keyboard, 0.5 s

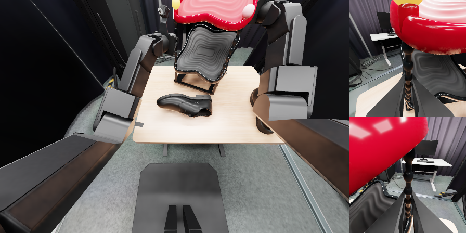R 329 126 622, -18 10 98, 98 0 18, 13. L 4 209 536, 56 20 80, 82 -2 -57, 13. Base. Camera 449, 0 86 51, 100 0 0

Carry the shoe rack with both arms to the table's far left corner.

R> a69 r1 w18 q8 x13 L> a54 r1 s25 q8 x13
